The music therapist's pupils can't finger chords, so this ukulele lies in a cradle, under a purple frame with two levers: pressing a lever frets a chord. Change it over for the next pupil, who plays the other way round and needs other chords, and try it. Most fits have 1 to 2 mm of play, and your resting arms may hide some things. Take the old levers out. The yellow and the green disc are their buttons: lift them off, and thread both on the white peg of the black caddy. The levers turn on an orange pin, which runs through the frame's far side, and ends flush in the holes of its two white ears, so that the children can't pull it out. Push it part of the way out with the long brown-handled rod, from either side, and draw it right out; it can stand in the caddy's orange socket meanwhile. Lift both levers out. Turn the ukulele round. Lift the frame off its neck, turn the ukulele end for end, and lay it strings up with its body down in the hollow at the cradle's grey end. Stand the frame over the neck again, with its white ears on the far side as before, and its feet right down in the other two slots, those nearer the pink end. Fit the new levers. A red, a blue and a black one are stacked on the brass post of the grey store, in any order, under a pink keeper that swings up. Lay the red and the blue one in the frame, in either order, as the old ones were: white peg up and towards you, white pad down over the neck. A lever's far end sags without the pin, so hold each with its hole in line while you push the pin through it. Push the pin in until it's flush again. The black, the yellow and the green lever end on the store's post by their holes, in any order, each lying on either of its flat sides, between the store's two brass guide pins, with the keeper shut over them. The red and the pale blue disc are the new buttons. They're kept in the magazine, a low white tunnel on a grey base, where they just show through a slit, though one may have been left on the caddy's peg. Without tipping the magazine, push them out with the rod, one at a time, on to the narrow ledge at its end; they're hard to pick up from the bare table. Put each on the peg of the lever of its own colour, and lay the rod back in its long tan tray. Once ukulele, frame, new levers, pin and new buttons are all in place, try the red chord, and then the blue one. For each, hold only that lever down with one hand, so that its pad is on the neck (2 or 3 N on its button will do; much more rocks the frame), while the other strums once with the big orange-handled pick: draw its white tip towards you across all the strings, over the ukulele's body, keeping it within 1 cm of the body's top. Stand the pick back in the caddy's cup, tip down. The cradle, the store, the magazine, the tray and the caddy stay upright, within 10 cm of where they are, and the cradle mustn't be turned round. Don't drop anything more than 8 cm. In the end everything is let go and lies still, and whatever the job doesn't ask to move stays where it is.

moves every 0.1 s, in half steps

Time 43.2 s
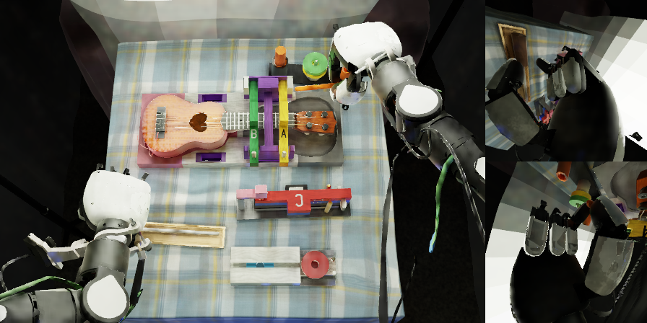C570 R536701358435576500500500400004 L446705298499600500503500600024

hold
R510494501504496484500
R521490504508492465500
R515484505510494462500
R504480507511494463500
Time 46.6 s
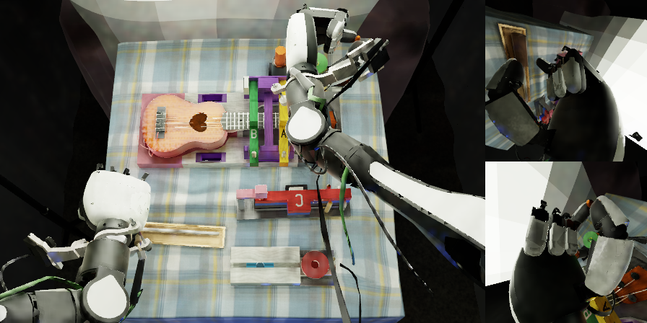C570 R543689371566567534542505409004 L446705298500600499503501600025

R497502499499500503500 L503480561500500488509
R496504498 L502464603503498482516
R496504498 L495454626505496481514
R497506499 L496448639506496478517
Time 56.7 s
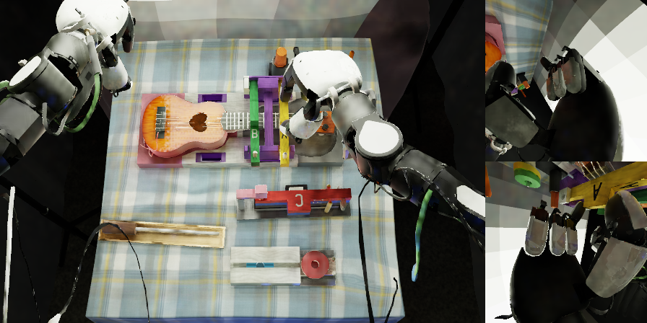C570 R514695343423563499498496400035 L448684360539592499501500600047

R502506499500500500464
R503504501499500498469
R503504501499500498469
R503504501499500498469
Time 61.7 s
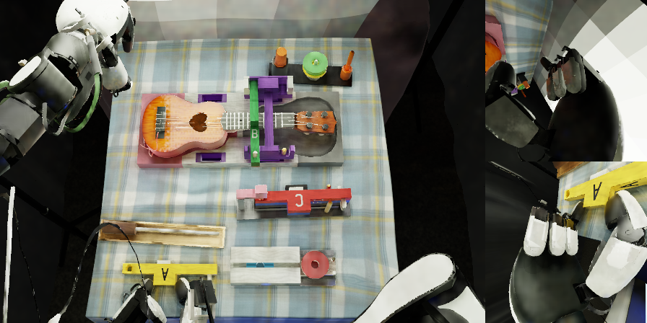C570 R463714275503576564600501495034 L448684360539592499501500600048

R499496505
R498498504
hold
hold
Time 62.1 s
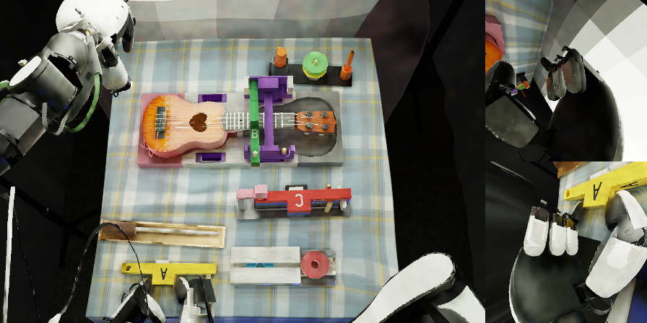C570 R463714275502577564600502495034 L448684360539592499501500600048

hold
hold
R500498500502500499518
R500496500500500500518
R500498500500500500515
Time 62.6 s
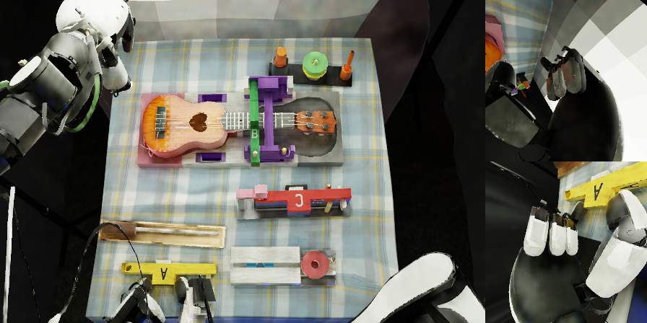C570 R463714275502577564600501495039 L448684360539592499501500600048

R501498497500500500509
R500492496500500500507
R500488493500500500506
R498462485500500500505
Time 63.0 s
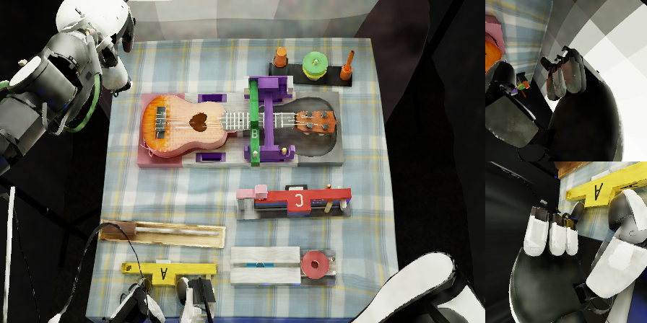C570 R463713275503577564600500494042 L448684360539592499501500600048

R497438479498500501505
R494404482499498505505
R497384490500498504505
R513386518491510512505
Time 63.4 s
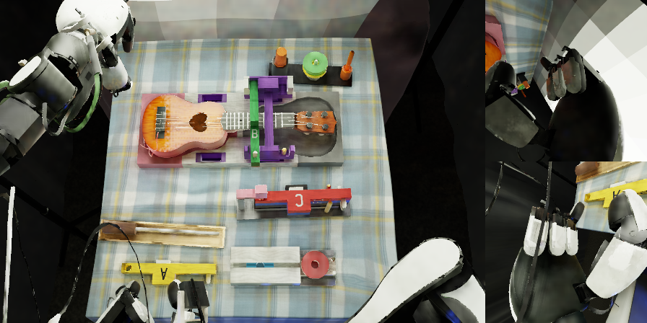C570 R462696272502578562600502494042 L448684360539592499501500600048

R527396538480520521500
R548436567471532529500
R562472586465542535500
R572494599463546536500
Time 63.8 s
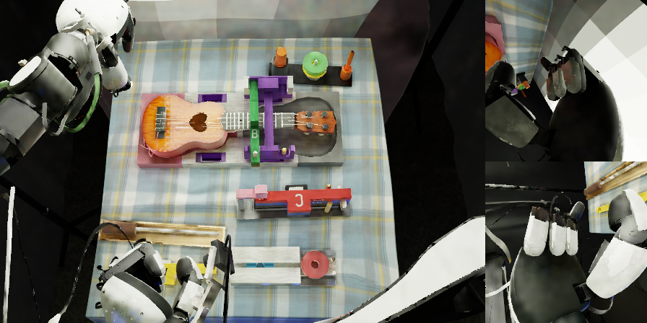C570 R469685283493591541593520470043 L448684360539592499501500600048

R573496605464546533500
R574494607464544533500
R574492607465546535500
R576496606462546534500
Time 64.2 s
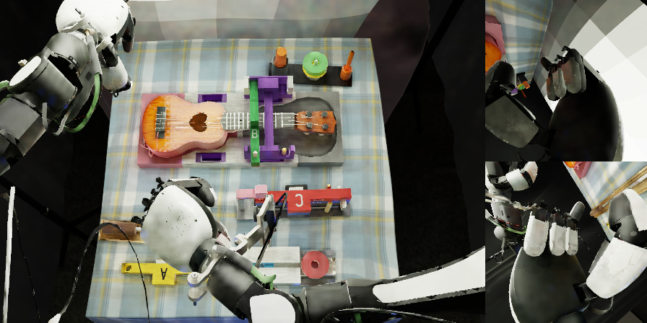C570 R480686300477596516573528438043 L448684360539592499501500600048

R575496604462546534500
R575496604462546534500
R577496603460548535500
R575496604460548535500
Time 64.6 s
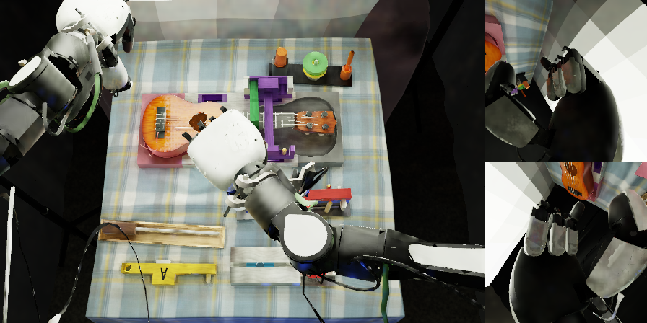C570 R492686317456590498544520413043 L448684360539592499501500600048

R575496604460546535500
R574496603459546538500
R574496603459546538500
R570500596463544536500
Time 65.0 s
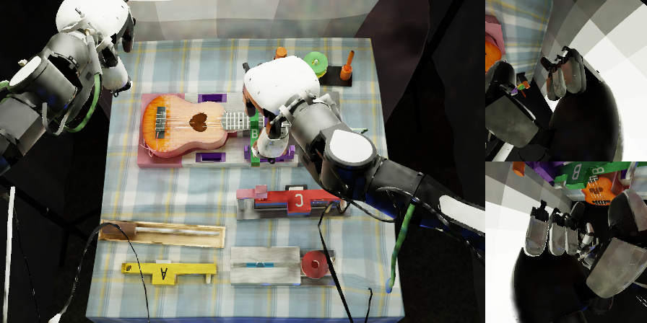C570 R503686334432573489514498401043 L448684360539592499501500600048

R565504592465540532500
R529520557481524518500
R495532526495510507500
R475526496
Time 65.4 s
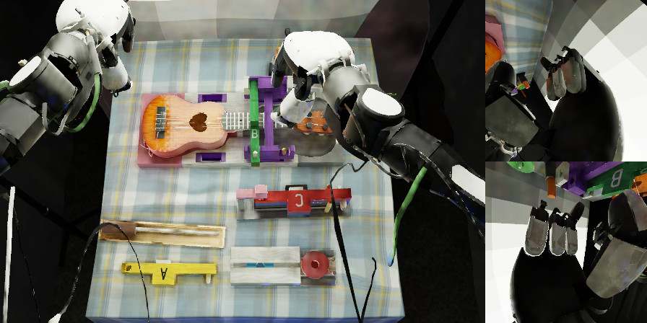C570 R510688345423563494498488401043 L448684360539592499501500600048

R478516490
R494502497
hold
hold
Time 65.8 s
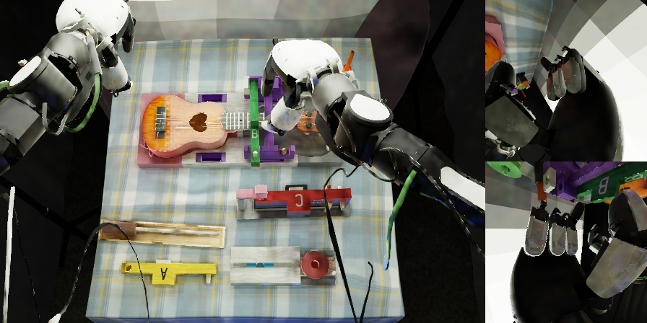C570 R507690343423563491501487401043 L448684360539592499501500600048

hold
R490510499499502498500
R481522499
R477526497
R470526492
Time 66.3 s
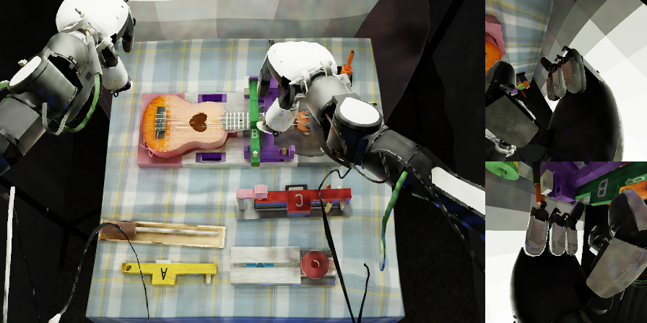C570 R505692344423563493499488401043 L448684360539592499501500600048

R478516494
R490510499
R496506500500500500460
R499506498500500500460
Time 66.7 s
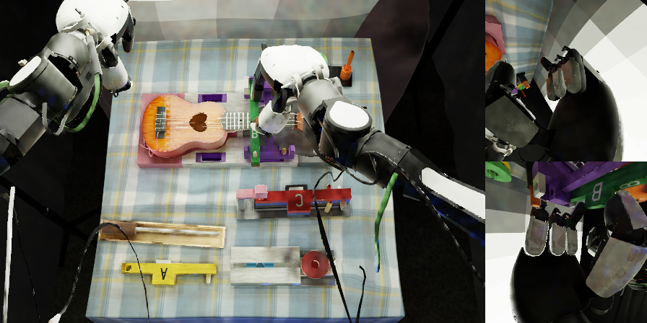C570 R503694343423563493499488401034 L448684360539592499501500600048

R499504498500500500468
R499504498500500500470
R499504498499500498470
R501504497499500498470
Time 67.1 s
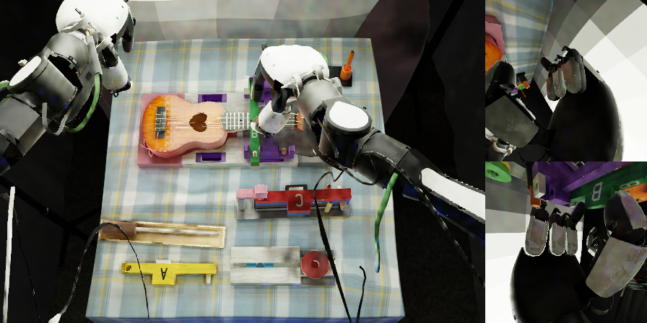C570 R503694344423563493499488401034 L448684360539592499501500600048

hold
hold
hold
R500480496
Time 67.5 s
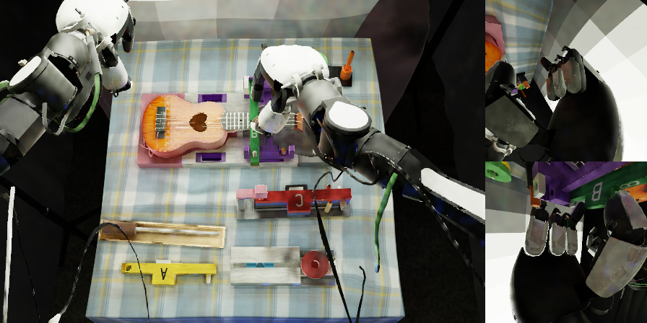C570 R503694343423564493499487401034 L448684360539592499501500600048

R499458491
R496444489502498499490
R494438490506496499490
R477458481520482483490
